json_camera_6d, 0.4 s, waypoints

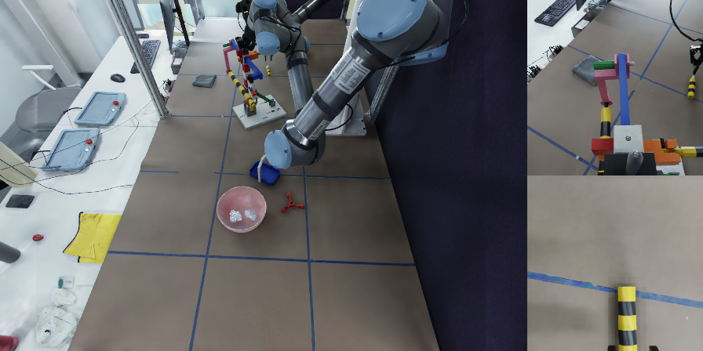R 30 -748 1671, 2 73 68, -99 10 -7, 32. L -68 -551 1126, -25 5 97, 88 -40 25, 43. Camera 1016, -2 -58 -82
{"right": {"position": [0.030, -0.748, 1.671], "rotation": [0.122, 0.671, -0.732, -0.992, 0.101, -0.073], "gripper": 0.032}, "left": {"position": [-0.068, -0.551, 1.126], "rotation": [-0.402, -0.914, -0.051, 0.882, -0.401, 0.247], "gripper": 0.043}}

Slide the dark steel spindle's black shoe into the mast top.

{"right": {"position": [0.030, -0.748, 1.672], "rotation": [0.122, 0.671, -0.732, -0.992, 0.101, -0.073], "gripper": 0.032}, "left": {"position": [-0.070, -0.554, 1.130], "rotation": [-0.396, -0.917, -0.049, 0.886, -0.395, 0.242], "gripper": 0.003}}
